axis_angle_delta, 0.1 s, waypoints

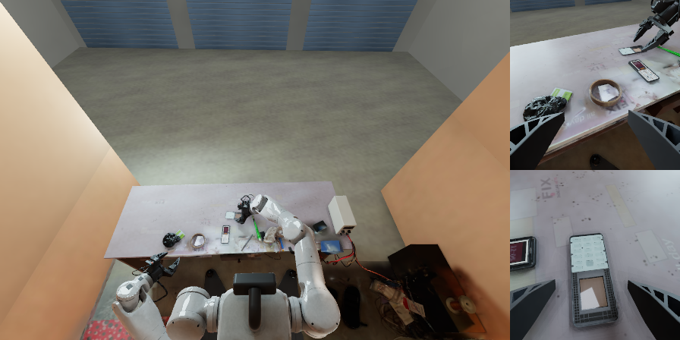R 548 93 31, 14 60 -78, 98 -22 0, 80. L 255 420 146, 76 -30 -58, -37 -93 0, 80. Camera -43 8 1246, 62 -1 -78, 0 -100 1

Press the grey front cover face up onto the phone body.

right position: 0.2 0.0 -1.4; rotation: -0.41 -0.73 0.54 0.1
